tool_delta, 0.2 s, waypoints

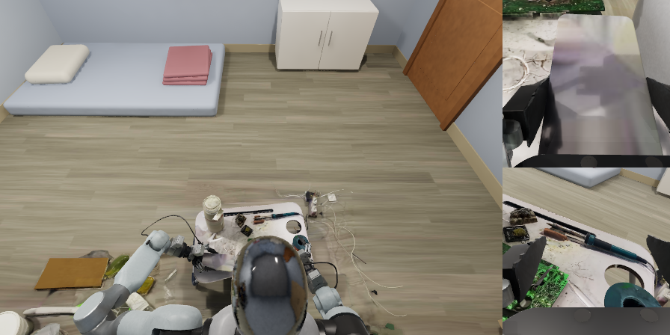R 185 1125 473, -36 22 90, 89 -22 41, 82. L -160 1228 407, 82 55 -11, -10 -6 -99, 78. Camera 1277, 0 78 63, 100 0 0

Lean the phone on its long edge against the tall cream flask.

R501468508512504486494 L508500489499502491459
